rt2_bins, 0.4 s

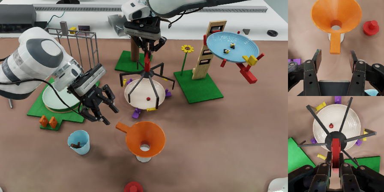R 470 -38 275, 4 -2 -100, 34 94 0, 11. L 237 98 178, -34 -63 -70, -89 46 1, 50. Camera -134 6 728, 65 -4 -76, -2 -100 3

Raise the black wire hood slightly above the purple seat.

0 102 114 188 128 128 122 255 128 128 128 128 128 128 106
